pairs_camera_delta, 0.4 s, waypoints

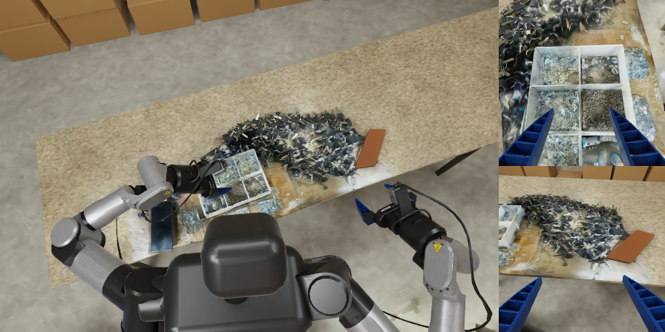R 378 89 1015, -33 -46 82, 91 -40 15, 102. L -86 47 1139, 65 4 76, 35 87 -35, 69. Camera 1171, -2 -37 -93

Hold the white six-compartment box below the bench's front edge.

L: position x=+11 y=+10 z=+52 rotation rx=-0.4 ry=+0.1 rz=-0.1 grip=-47
